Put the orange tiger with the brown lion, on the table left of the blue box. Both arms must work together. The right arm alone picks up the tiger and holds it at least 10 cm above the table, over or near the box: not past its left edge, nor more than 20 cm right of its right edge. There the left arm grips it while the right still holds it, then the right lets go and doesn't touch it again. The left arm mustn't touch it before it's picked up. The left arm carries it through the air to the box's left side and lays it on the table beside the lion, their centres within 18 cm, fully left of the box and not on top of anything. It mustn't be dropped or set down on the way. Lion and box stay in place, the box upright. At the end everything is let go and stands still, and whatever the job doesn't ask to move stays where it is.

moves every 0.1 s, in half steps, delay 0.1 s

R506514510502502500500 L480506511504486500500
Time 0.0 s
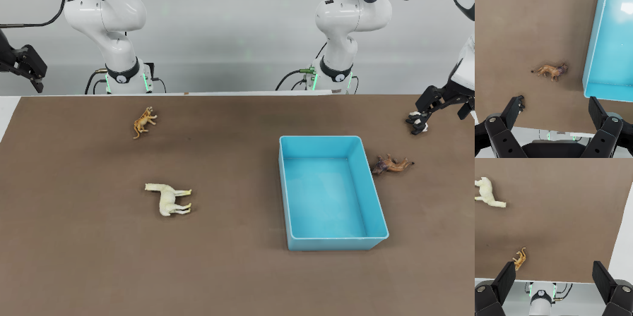C555 R391629381499600506400500491088e397583492 L620647382506600506401507491087e603585497

R511530520506506500500 L459514523506472502500
R521552535512510500500 L441520532510458504500
R530568549514514500500 L431522538512452506500
R536578557518518501500 L431518540512450506500
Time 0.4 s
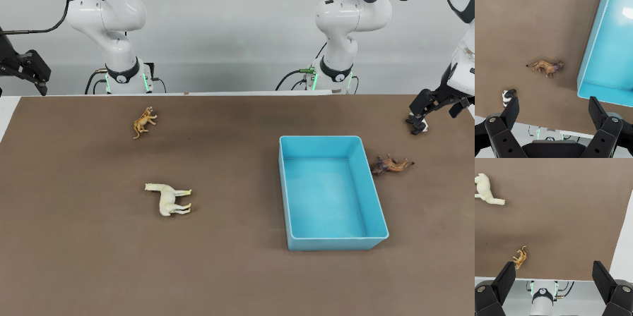C555 R392634383499599511400500494088e397583492 L614649385504599510403507475087e603585497

R540580563518520501500 L437516538512452506500
R534562557512516500500 L451510532508462506500
R534560559512518498500 L453510531508462506500
R536560559512520496500 L451510532508460508500
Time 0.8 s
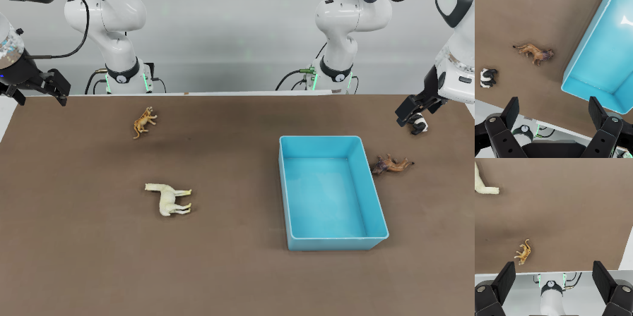C555 R396646390499598522400498502088e397583493 L607652388500599515411507455087e602585497

R534550553510518496500 L455506531508464508500
R536556553512520496500 L453506533508464508500
R540562555514522494500 L449506534508460508500
R536554549512520494500 L455504533506466508500
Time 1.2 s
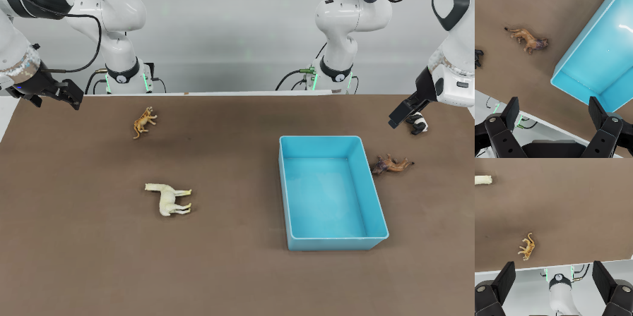C555 R399655396501595530401498510088e398583493 L602654390493598518420506440087e602584498

R538560551514520494500 L453506535506464508500
R540564551514522494500 L451506536506460508500
R537556543512520494500 L457504533504464508500
R537562543514520494500 L453506533504462508500
